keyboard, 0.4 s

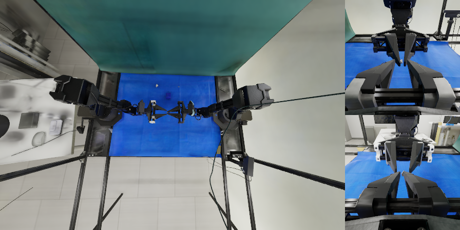R 8 641 151, -100 1 -2, -2 -2 100, 3. L -24 638 152, 100 -1 -2, -2 0 -100, 19. Camera 786, 5 98 20, 100 -5 0

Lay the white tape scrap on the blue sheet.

R> x3 L> d4 f1 x1
